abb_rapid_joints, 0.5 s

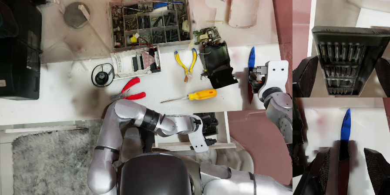R joints 66 -95 -68 -15 107 36 -14, 272 -332 69, 69 -12 -71, -7 -99 10, 41. L joints -82 2 -96 -8 4 30 -30, 115 -190 -59, -7 -64 -76, -21 75 -62, 66. Camera 151 -6 703, 11 5 -99, -6 -100 -5
T_ROB_R: MoveAbsJ [66.0,-95.3,-68.1,-15.0,106.6,36.4,-13.5], vmax, fine, tool0;
T_ROB_R: g_MoveTo 41.1;
T_ROB_L: MoveAbsJ [-82.0,1.6,-96.5,-7.6,4.2,29.5,-30.2], vmax, fine, tool0;
T_ROB_L: g_MoveTo 66.3;

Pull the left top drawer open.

T_ROB_R: g_MoveTo 40.2;
T_ROB_L: MoveAbsJ [-81.6,1.3,-96.8,-9.0,5.5,29.5,-29.2], vmax, fine, tool0;
T_ROB_L: g_MoveTo 79.0;
